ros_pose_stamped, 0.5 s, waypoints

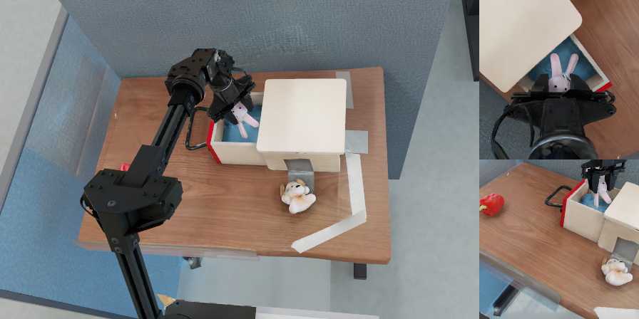R 410 -27 115, -1 -10 -100, -78 62 -6, 28. Camera 22 -249 770, 39 27 -88, 19 -96 -21
pose: {position: {x: 0.4099, y: -0.0273, z: 0.1153}, orientation: {x: 0.435, y: -0.899, z: 0.043, w: 0.024}}
gripper: {position: 0.0275}

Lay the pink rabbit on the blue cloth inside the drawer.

pose: {position: {x: 0.4067, y: -0.0358, z: 0.0916}, orientation: {x: 0.421, y: -0.899, z: 0.107, w: 0.054}}
gripper: {position: 0.0000}
